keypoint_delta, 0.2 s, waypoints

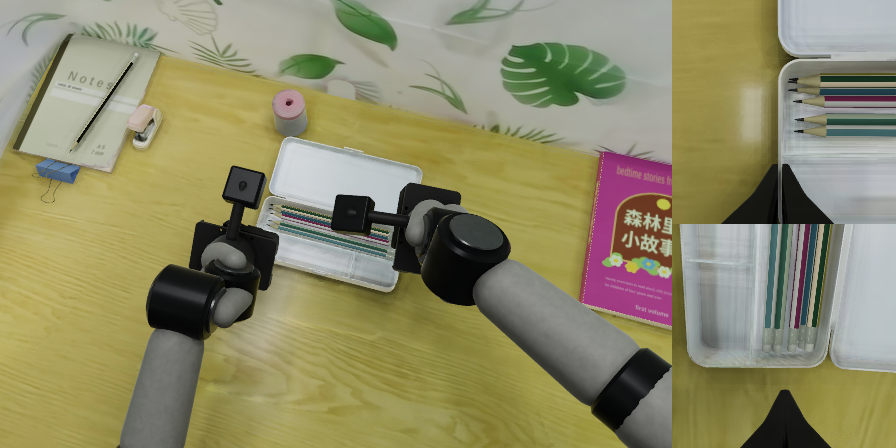R 94 735 253, -11 98 17, 17 -15 97, 0. L -113 778 275, 15 82 56, 97 1 -26, 2. Camera 804, 0 94 35, 100 0 0

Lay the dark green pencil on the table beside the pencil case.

R491505503504503491511498517 L500500500496500501505500499
